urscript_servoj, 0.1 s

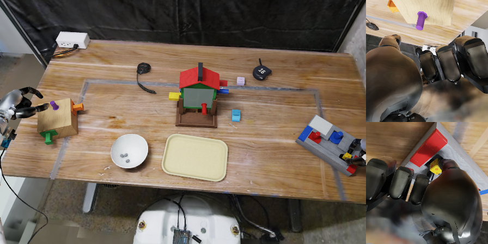R joints -94 -54 29 -101 -24 -9 20, 429 -564 49, 22 27 -94, -78 63 0, 18, tips 7 -144 240, 6 -170 241, 13 -139 144, 30 -147 140, 45 -146 122. L joints 70 31 -34 -96 26 -3 -31, 542 537 167, 51 -45 -73, 68 73 4, 34, tips -41 137 239, -41 180 239, -17 145 149, 0 151 138, 18 158 128. Camera 38 19 900, 52 2 -86, 4 -100 0
servoj([-1.6380, -0.9390, 0.5111, -1.7688, -0.4119, -0.1515, 0.3557]) # right
rq_move(207) # right
set_thumb([0.007, -0.144, 0.240]) # right
set_index([0.006, -0.170, 0.241]) # right
set_middle([0.013, -0.139, 0.144]) # right
set_ring([0.030, -0.147, 0.140]) # right
set_little([0.045, -0.146, 0.122]) # right
servoj([1.2205, 0.5477, -0.5976, -1.6719, 0.4548, -0.0517, -0.5328]) # left
rq_move(163) # left
set_thumb([-0.041, 0.137, 0.239]) # left
set_index([-0.041, 0.180, 0.239]) # left
set_middle([-0.017, 0.145, 0.149]) # left
set_ring([0.000, 0.151, 0.138]) # left
set_little([0.018, 0.158, 0.128]) # left

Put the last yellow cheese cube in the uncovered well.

servoj([-1.6392, -0.9369, 0.5079, -1.7799, -0.4206, -0.1717, 0.3548]) # right
rq_move(177) # right
set_thumb([0.006, -0.142, 0.241]) # right
set_index([0.005, -0.171, 0.241]) # right
rq_move(158) # left
set_index([-0.041, 0.179, 0.239]) # left
